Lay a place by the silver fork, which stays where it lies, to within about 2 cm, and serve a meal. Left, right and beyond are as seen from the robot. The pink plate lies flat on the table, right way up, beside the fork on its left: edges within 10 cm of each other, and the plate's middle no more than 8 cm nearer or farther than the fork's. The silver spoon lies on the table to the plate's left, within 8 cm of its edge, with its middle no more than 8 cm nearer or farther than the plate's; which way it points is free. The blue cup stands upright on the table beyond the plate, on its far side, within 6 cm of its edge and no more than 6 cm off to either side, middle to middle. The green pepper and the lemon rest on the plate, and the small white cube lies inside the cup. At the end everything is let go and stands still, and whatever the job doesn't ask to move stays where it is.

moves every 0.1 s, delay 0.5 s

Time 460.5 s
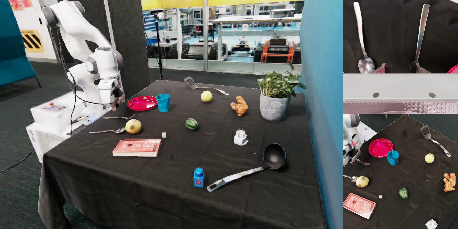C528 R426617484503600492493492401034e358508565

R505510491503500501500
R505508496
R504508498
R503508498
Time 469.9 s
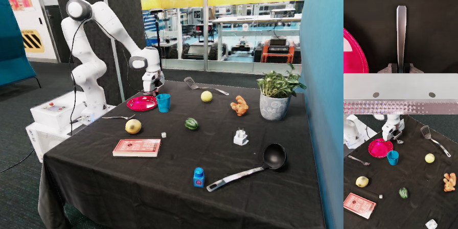C528 R470634565500600499457500410019e382506565

R501502501
hold
hold
hold
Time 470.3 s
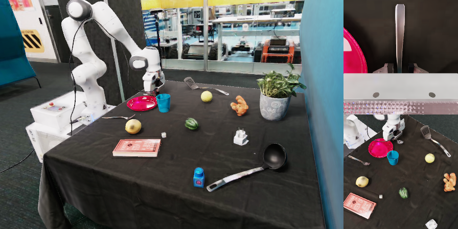C528 R471634566501600500457500410026e383506564

hold
hold
hold
hold
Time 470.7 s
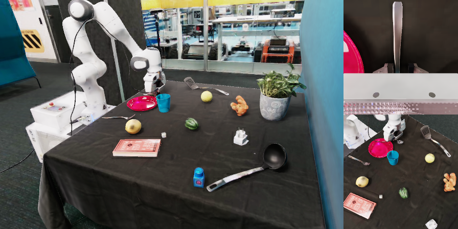C528 R471635566500600500457500410026e384506564

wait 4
R499494499
R499489499
R499474499
R499461498
R502448489500501501500
R505441481
R511441465501502500500
R517445452502503500500
R524460437502503501540
R529474427502504502540
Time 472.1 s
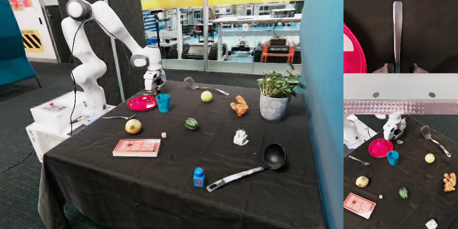C528 R472630565500600499457500410026e381506565

R533489422502504503533
R537500421502503504514
R541508421502503504505
R543511421503503505500
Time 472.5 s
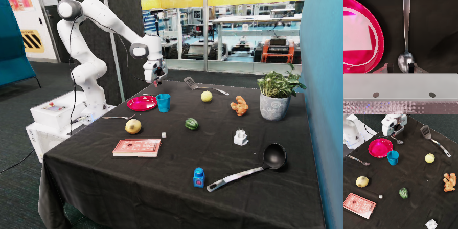C528 R477611553502600499452500412041e372506566

R544512420503503504500
R544511420503503504500
R544510419502503504500
R544509419502503504500
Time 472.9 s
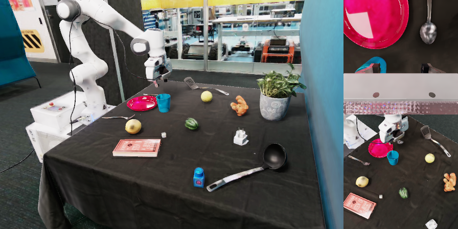C528 R484606533504600498447500415074e377506562

R544509418502503504500
R544509418502503504500
R543510419502503504500
R542512420502503504500
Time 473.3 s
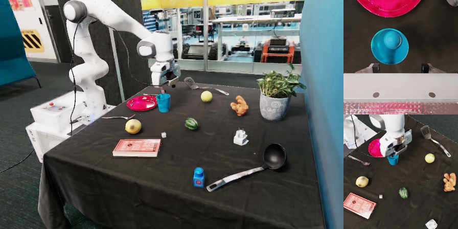C528 R494607510503600499442501418074e392507553

R538519429502502504500
R535525437502501504500
R527534455502500503500
R521540469502499503500
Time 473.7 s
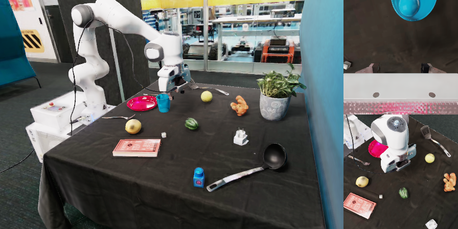C528 R505606486503600499437501422074e405513542

R514536483502498503500
R509529491501498502500
R506519495501497502500
R505512497
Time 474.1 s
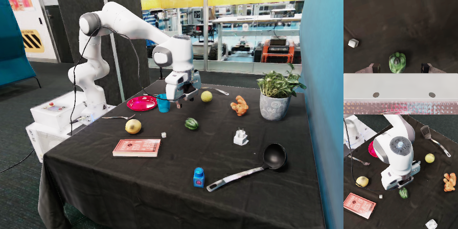C528 R514608466502600499433501426074e417522531

R504508497
R503508497
R503509498
R502510498501497501500
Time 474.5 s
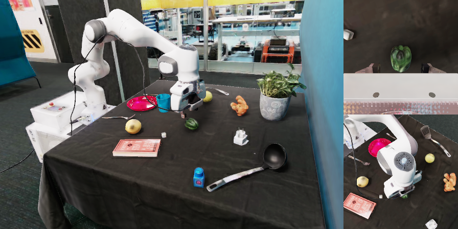C528 R517617461500600500432500426074e423528526

R502509498
R502507498
R502504499
R502501501
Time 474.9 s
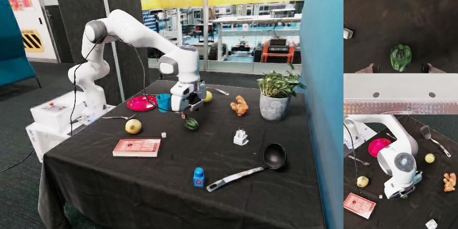C528 R518617460501600500433500426074e423529525

R501498502
R500497503
R499498502
R499498502
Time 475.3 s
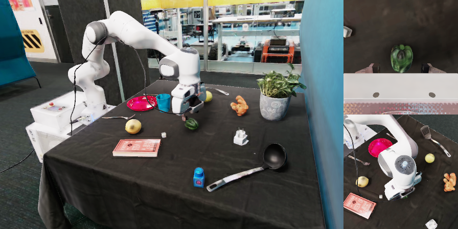C528 R518619459500600500434500425074e424530525

R498499501
R498499501
R498499501
R498499501
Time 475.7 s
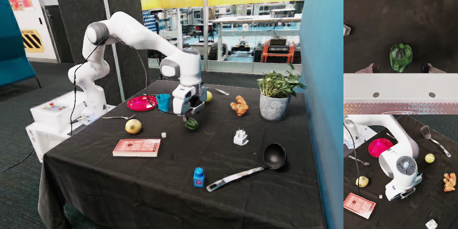C528 R519619460500600500435500424074e425531525

R499499501
R498502501
R498505501
R498518502
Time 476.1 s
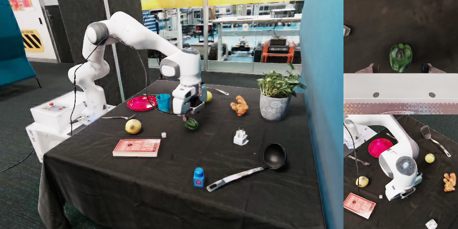C528 R519619460500600501434500425074e425531525

R498530501
R499535501
R502536499
R503530498
R504524498
R503515498498500499460
R503509499498500498460
R503506499498500498460
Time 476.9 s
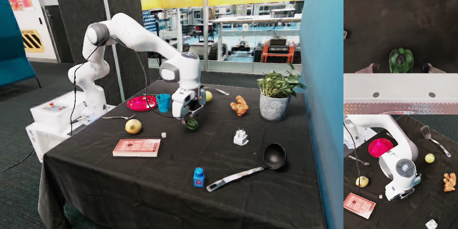C528 R517626461498600502434500425074e426532524

R503505499498500498460
R502505499499500499460
R502505499499500499460
R502505499499500499460
